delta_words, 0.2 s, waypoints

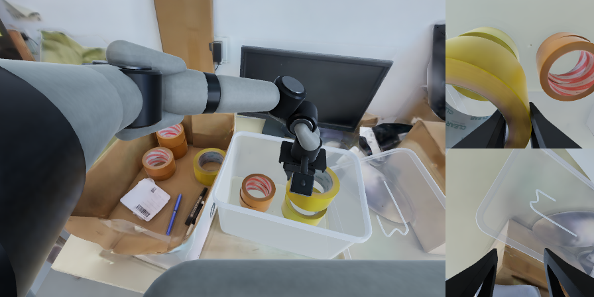R 451 334 200, 0 100 0, -46 0 89, 44. L 186 463 347, -1 100 1, -96 -1 28, 21. Base. Camera 620, 0 72 70, 100 0 0

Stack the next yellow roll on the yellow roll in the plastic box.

R right 0 tipaway 0 open 1 L right 2 down 27 away 1 tipaway 0 close 21 B500500500
